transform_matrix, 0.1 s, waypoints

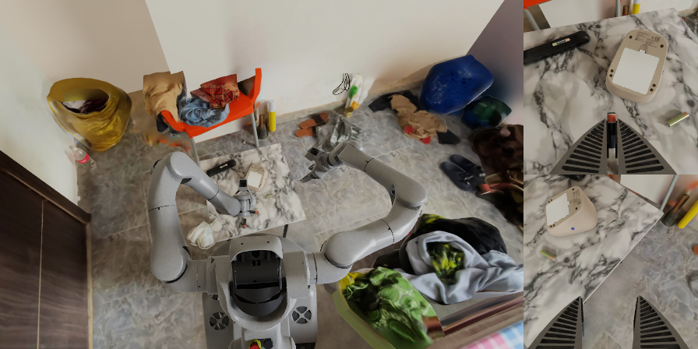R 535 -267 116, 24 30 -92, 80 -60 1, 74. L 465 43 53, 50 -2 -87, -5 -100 0, 11. Camera -164 -7 1408, 48 -3 -87, -6 -100 -1
right matrix: 0.552 0.798 0.241 0.535 0.739 -0.602 0.302 -0.267 0.386 0.011 -0.922 0.116; gripper: 0.074
left matrix: 0.865 -0.046 0.499 0.465 -0.042 -0.999 -0.019 0.043 0.499 -0.004 -0.866 0.053; gripper: 0.011

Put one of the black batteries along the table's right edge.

right matrix: 0.558 0.796 0.236 0.535 0.734 -0.605 0.308 -0.266 0.388 0.002 -0.922 0.117
left matrix: 0.866 -0.042 0.498 0.467 -0.039 -0.999 -0.016 0.044 0.498 -0.006 -0.867 0.062; gripper: 0.000
